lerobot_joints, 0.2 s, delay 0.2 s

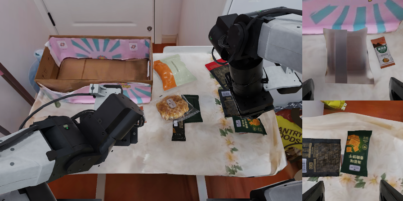R joints 15 86 60 -69 23 97, 239 -232 115, 3 -39 -92, -99 -15 3, 60. L joints -50 62 25 -24 -28 -41, 214 99 73, 64 -3 -77, -3 -100 2, 83. Camera -25 5 570, 52 0 -86, 0 -100 0
{"right_j1.pos": 15.4, "right_j2.pos": 85.9, "right_j3.pos": 60.4, "right_j4.pos": -69.1, "right_j5.pos": 22.7, "right_j6.pos": 97.5, "right_grip.pos": 61, "left_j1.pos": -49.7, "left_j2.pos": 61.9, "left_j3.pos": 25.4, "left_j4.pos": -23.9, "left_j5.pos": -27.9, "left_j6.pos": -40.9, "left_grip.pos": 84}

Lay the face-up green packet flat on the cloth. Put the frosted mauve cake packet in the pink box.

{"right_j1.pos": 12.8, "right_j2.pos": 90.7, "right_j3.pos": 52.0, "right_j4.pos": -58.5, "right_j5.pos": 24.0, "right_j6.pos": 105.0, "right_grip.pos": 61, "left_j1.pos": -45.1, "left_j2.pos": 69.8, "left_j3.pos": 23.1, "left_j4.pos": -13.5, "left_j5.pos": -28.0, "left_j6.pos": -37.9, "left_grip.pos": 84}
